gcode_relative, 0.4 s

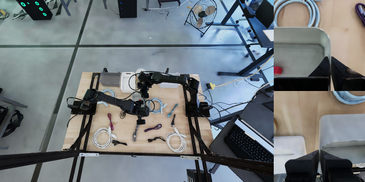R 122 0 112, -12 45 -89, -99 -8 9, 2. L -67 -29 116, 12 -45 -89, -99 -8 -9, 2. Camera -301 17 1027, 43 1 -90, 2 -100 -1

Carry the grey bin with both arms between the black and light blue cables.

T1 G91 G1 X0.5 Y0.2 Z-22.6 A0.0 B0.0 C0.0 S0.0
T2 G91 G1 X-0.1 Y0.3 Z-22.2 A0.1 B0.0 C0.0 S0.0
